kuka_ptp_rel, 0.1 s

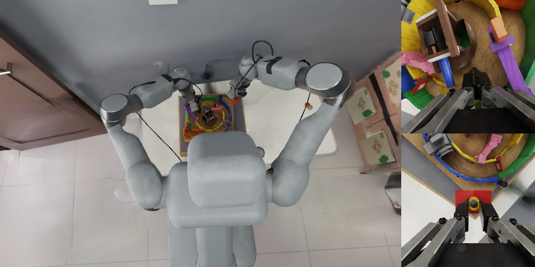R joints 59 63 -118 90 36 3 -47, 504 -158 224, 6 9 -99, 77 63 11, 18. L joints -18 -63 74 -74 -2 -32 61, 472 32 126, -17 -30 -94, -29 93 -24, 0. Camera -43 50 1316, 31 -1 -95, -5 -100 0

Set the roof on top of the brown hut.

R: PTP_REL {A1 -0.93, A2 0.27, A3 0.69, A4 -0.77, A5 2.18, A6 -0.41, A7 -0.52}
R: GRIP(0.0)
L: PTP_REL {A1 0.08, A2 -0.08, A3 0.02, A4 0.13, A5 0.08, A6 -0.01, A7 -0.08}
